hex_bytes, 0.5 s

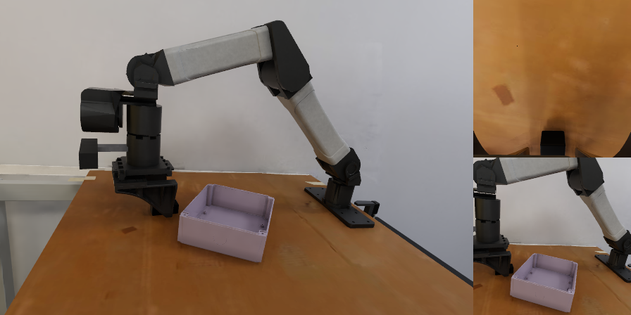R -104 255 487, 2 100 0, -44 1 90, 55. Camera 271, 4 28 96, 99 -14 0

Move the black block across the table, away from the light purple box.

7FC7FC7DC80A7F9805FFF
